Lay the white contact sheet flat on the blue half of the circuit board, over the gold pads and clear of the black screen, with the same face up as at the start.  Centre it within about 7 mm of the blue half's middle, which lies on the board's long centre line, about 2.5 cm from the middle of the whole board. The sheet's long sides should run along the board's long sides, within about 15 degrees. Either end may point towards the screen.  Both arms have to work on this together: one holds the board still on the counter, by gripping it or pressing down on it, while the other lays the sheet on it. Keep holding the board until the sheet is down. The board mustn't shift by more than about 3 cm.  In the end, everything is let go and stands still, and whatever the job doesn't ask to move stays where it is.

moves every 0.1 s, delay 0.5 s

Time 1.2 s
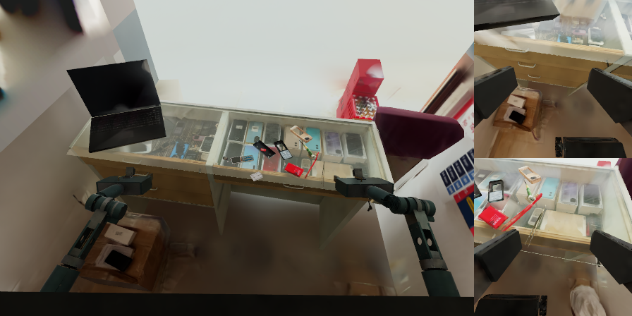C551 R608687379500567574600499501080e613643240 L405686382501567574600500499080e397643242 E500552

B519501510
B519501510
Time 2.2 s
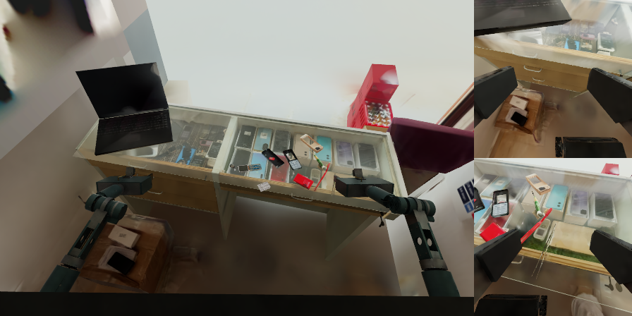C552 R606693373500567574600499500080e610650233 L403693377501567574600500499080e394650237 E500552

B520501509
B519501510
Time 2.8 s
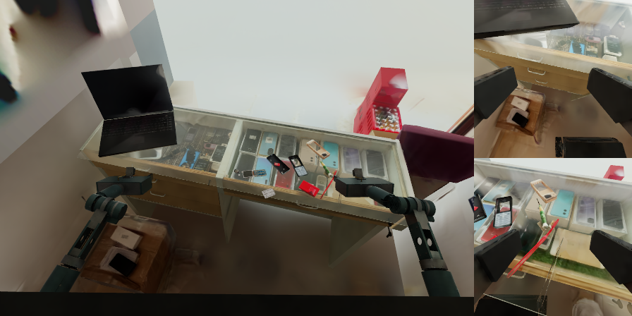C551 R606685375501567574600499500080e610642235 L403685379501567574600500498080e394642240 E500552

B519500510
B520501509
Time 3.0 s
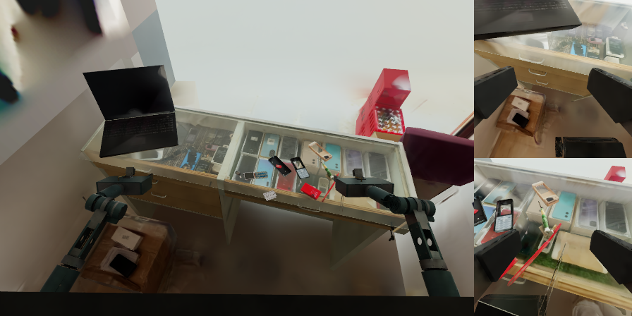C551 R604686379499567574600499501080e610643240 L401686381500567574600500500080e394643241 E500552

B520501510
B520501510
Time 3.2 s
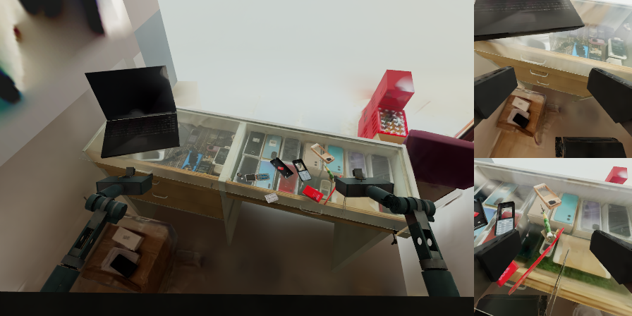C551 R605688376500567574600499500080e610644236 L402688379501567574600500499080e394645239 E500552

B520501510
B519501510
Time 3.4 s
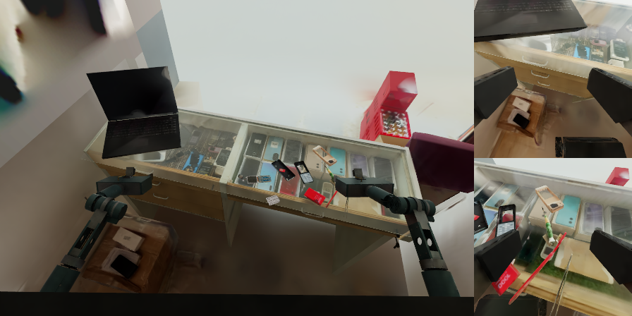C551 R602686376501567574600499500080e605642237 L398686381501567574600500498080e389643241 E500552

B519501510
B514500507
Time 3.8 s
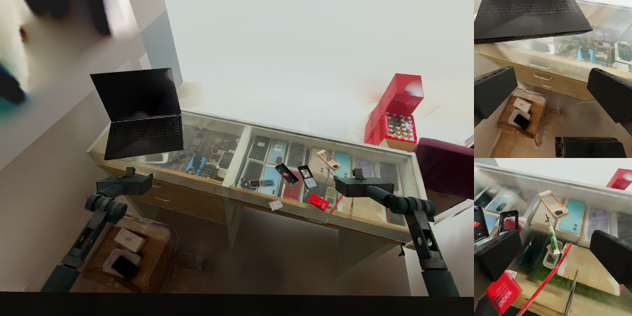C551 R604687375499567574600499501080e610643235 L401686376500567574600500500080e394643236 E500552

hold
hold
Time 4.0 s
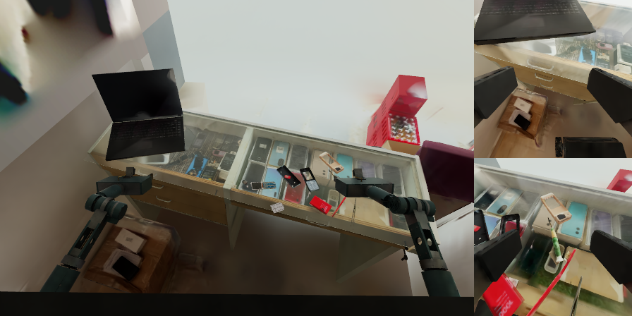C551 R606689378500567574600499501080e612645239 L403688380500567574600500500080e396645240 E500552

hold
L513502503500502499500e502500504
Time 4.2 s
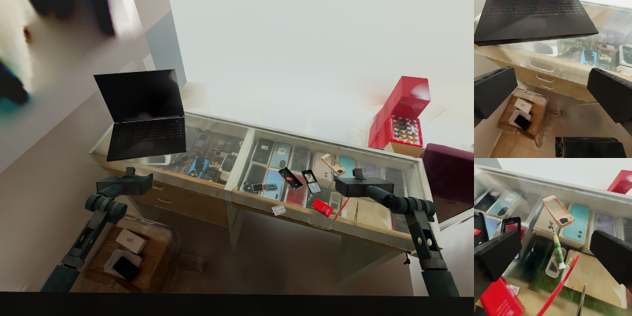C551 R602683374501567574600499499080e605639234 L399682380502567574600500498080e389639240 E500552

L547508511500509497500e506501514
L591514519499518494500e512500528
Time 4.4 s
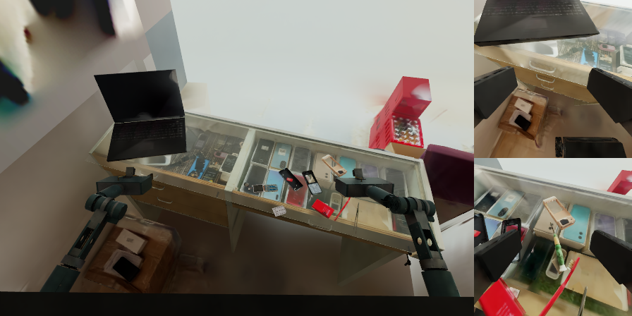C551 R606689375500567574600499500080e611645235 L403688378501567574600500499080e395645238 E500552

L628513520500525493500e518498541
L652507515501529494500e523495549
L660503503502532495500e526490554
L654498491503533497500e528485555
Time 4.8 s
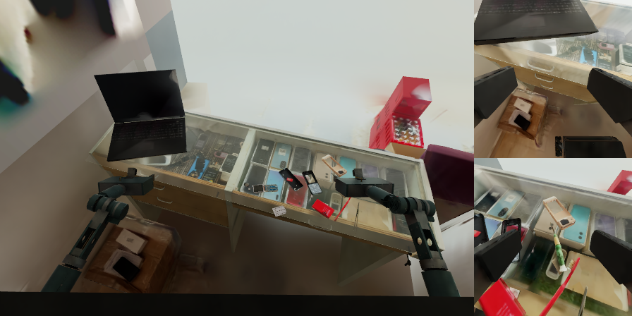C551 R606689375500567574600499500080e611645235 L411690379506567574600498494080e396645241 E500552

L635498481504531501500e528481553
L610497478506528503500e526479547
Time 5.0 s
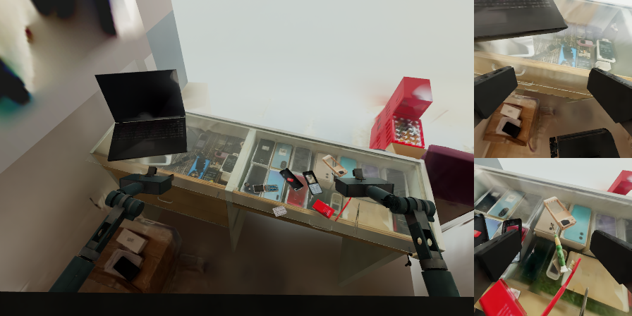C551 R606689375500567574600499500080e611645235 L438694384523567571597493476080e400645249 E500552

L582500479506523505500e522479539
L554501484505516505500e517482529
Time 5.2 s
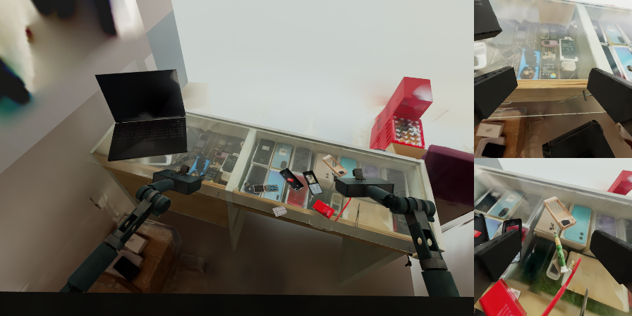C551 R606689375500567574600499500080e611645235 L473695384542565564588489453080e405643260 E500552

L529501491503509503500e510489517
L510500498502503501500e504496506
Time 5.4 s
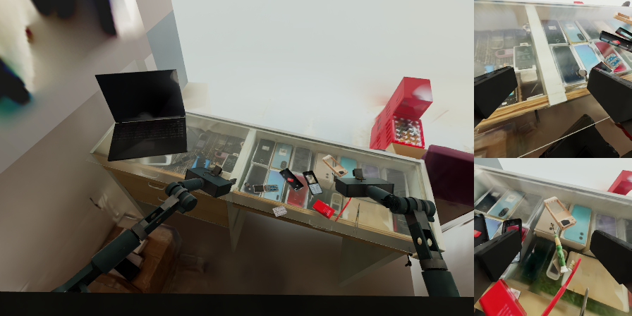C551 R607689375500567574600499500080e611645235 L502695379556563554574491434080e411640270 E500552

L502500500
hold
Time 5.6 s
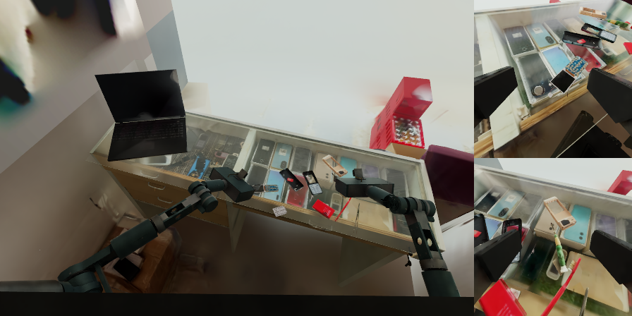C551 R606689375500567574600499500080e611645235 L520695374563563546562496422080e416636279 E500552

hold
hold
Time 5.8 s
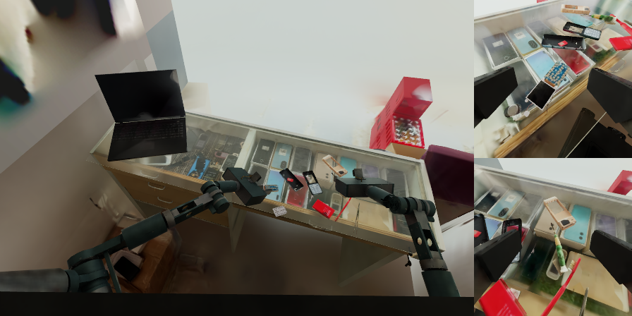C551 R606689375500567574600499500080e611645235 L528695372565563543556499417080e418633282 E500552

R495501499499500501500e499500502
R479505498496500504500e497500507
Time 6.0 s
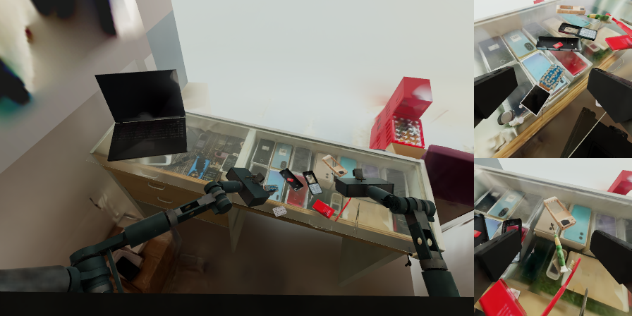C551 R606689375500567574600499500080e611645235 L528695372565563543555500417080e419633283 E500552

R459510496492499508500e495500513
R442511494489499510500e493499520
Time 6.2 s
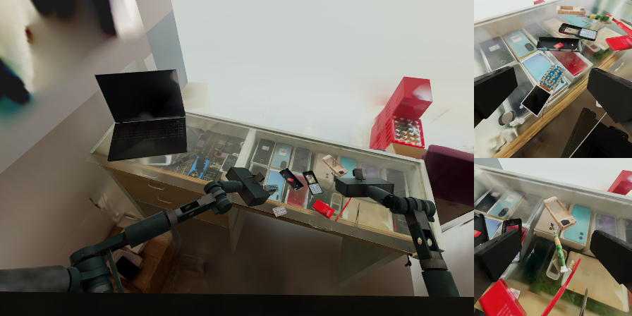C551 R606689375500567574600499500080e611645235 L528695372565563543555500417080e419633283 E500552

R431511489485499510500e491498525
R426508483483499509500e490497530
R428504478483500506500e490496531
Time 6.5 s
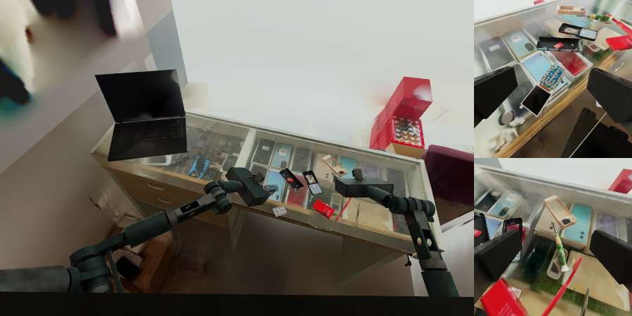C551 R603690374499569572600502500080e610645236 L528695372565563543555500417080e419633283 E500552

R434502473482501503500e490494532
R444498471483502499500e490492533
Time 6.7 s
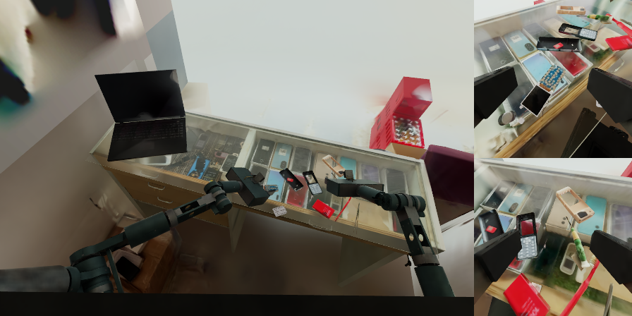C551 R591693373493575566600510500080e609645240 L528695372565563543555500417080e419633283 E500552

R456494471485504495500e490491532
R468492472488505493500e491491529
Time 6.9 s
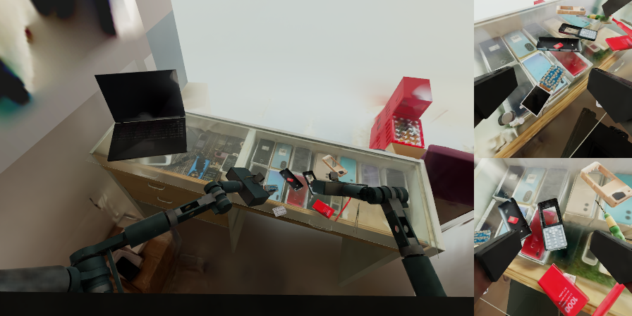C551 R576695369487582556599517498080e607644246 L528695372565563543555500417080e419633283 E500552

R479491476491504492500e493491525
R489492481494504491500e495492521
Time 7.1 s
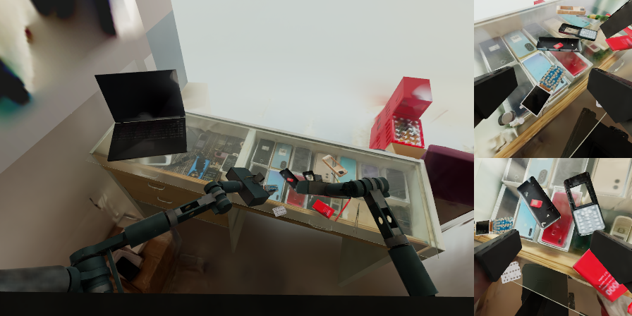C551 R562697362485589543598519494080e605643253 L528695372565563543555500417080e419633283 E500552

R494493487497504493500e496493516
R497495493498502496500e498496509
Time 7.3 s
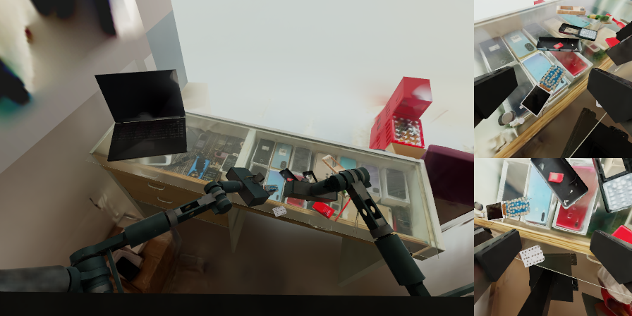C551 R552696356490594533598515489080e603641259 L528695372565563543555500417080e419633283 E500552

R499498498e498498504
hold
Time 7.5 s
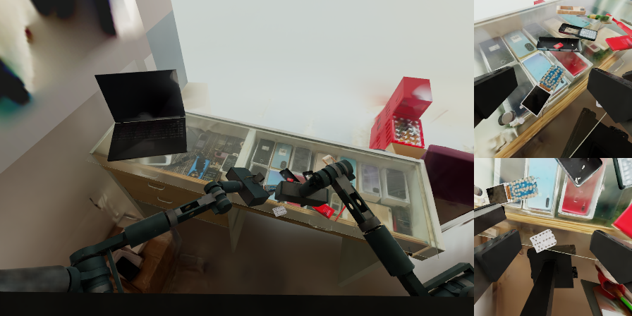C551 R548695350496597526598508484080e602639265 L528695372565563543555500417080e419633283 E500552

hold
hold
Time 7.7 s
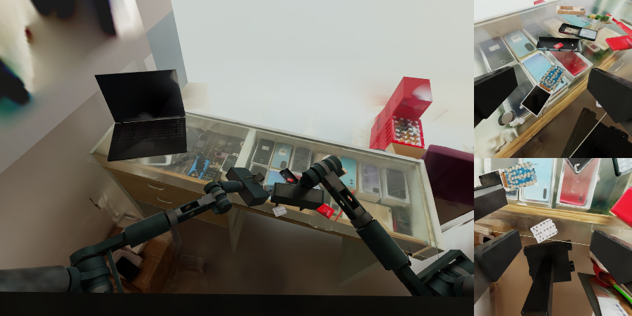C551 R546693347502597523598502481080e601638268 L528695372565563543555500417080e419633283 E500552

hold
R498504501499508501469 L499502502499501501460
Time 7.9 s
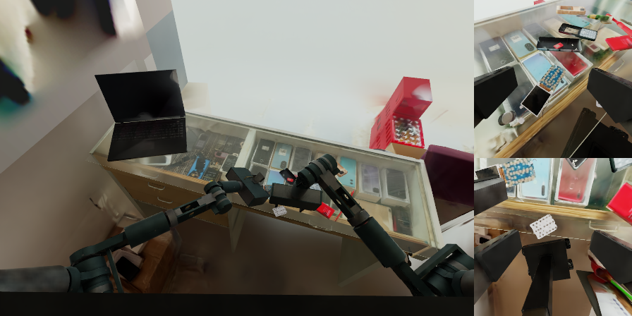C551 R546693346504597522598500480080e601638269 L528695372565563543555500417080e419633283 E500552

R496508502498515502469 L497505504499502502460
R495509503497517503489 L495504506499502502460
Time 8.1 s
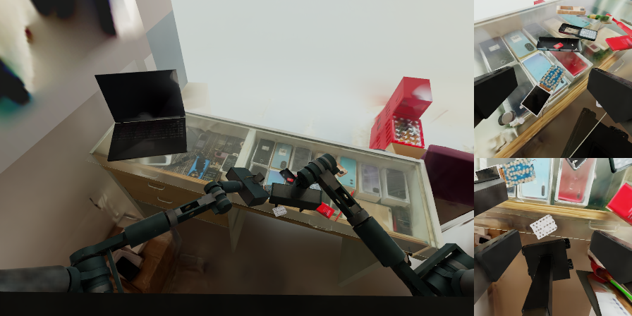C551 R546693346504597522598500480080e601638269 L528695372565563543555500417080e419633283 E500552

R495509502497517503500 L495505505499502502460
R496509502497518502500 L496505506499502502471
R496509502497518502500 L496505505499502502491
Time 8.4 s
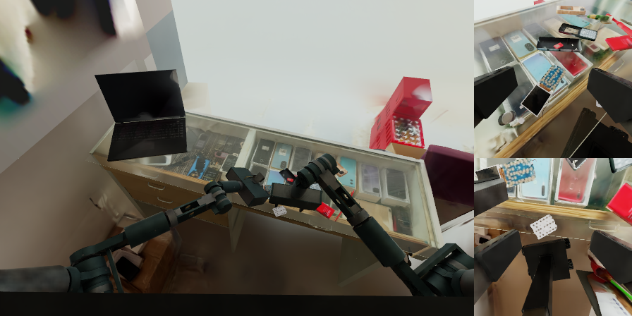C551 R546693346505598521597501476061e599638269 L528696372565563542555499417059e419632284 E500552

R495508502497517503500 L496504505499503503500
R496508502497517503500 L497505504499503503500
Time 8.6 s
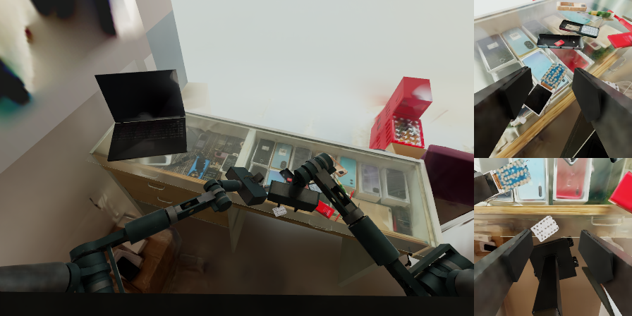C551 R545695347505598519593502463052e596637269 L527697373565564541554499416029e418631286 E500552

R497509502497517503500 L497504505e506497503
R496509502497517503500 L497504504499502502500e507498501
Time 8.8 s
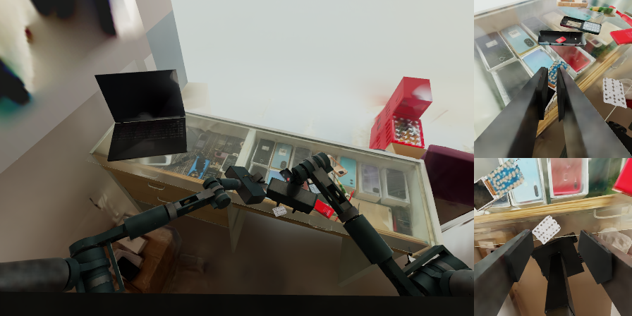C551 R545697348506599516587502451051e592637269 L526698374564566539553499415000e418629289 E500552

R497508501497517503500 L498504502
R497507501497517503500e495496506 L498505503499502502500
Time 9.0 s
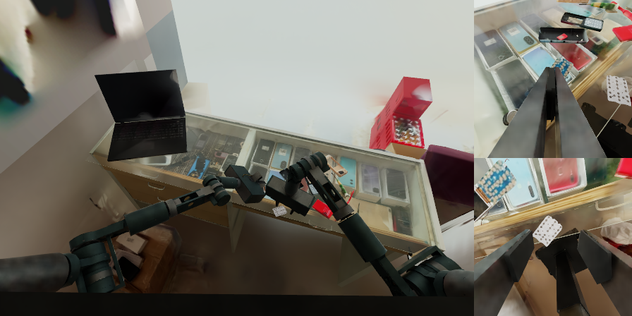C551 R544699348506599513580503440051e588637270 L526699375564567537551499414000e418627291 E500552

R497507501497518502500e497496507 L498505503499502502500
R499507502497518502500 L499503503499502502500
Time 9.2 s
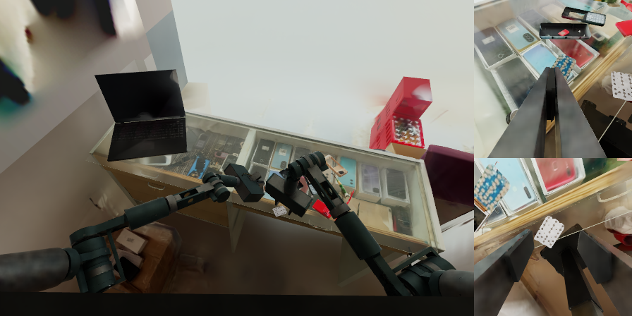C551 R543701349505599510571503430051e585636270 L524700376563569537550501413000e419626292 E500552

R499507501497517503500 L499503501499502502500
R499507501497517503500 L500503502499502502500
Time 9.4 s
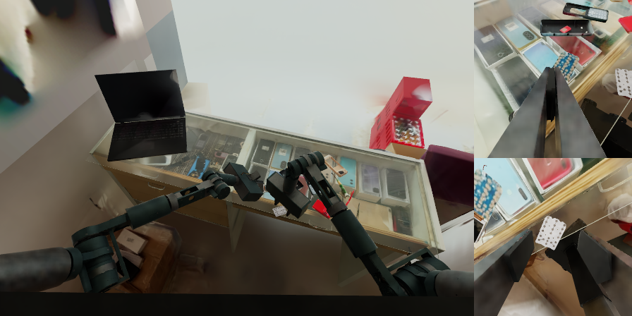C551 R543702349504600508562503421051e583636270 L524702376562570535548500413000e420625293 E500552

R499506500498510501500 L500504501
R499506500e508500505 L500504501
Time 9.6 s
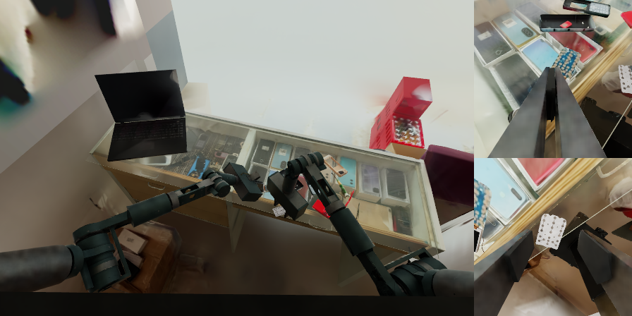C551 R542704349503600504550502413051e582635271 L524702377562571533547500412000e421624294 E500552

R500505500e512500505 L500506500
R502505501 L501505500
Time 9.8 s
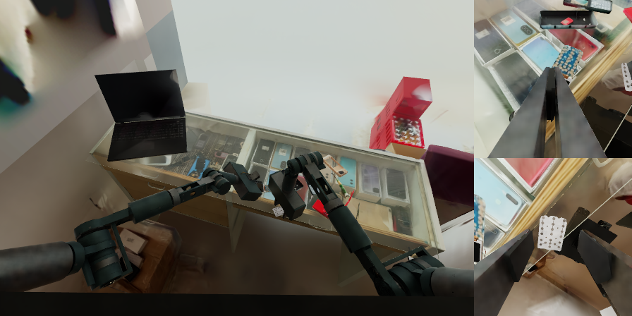C551 R542706349502600502538501408051e580634272 L523703377562572532546500411000e422623295 E500552

R501505500 L500504500
R500503500 L500502500
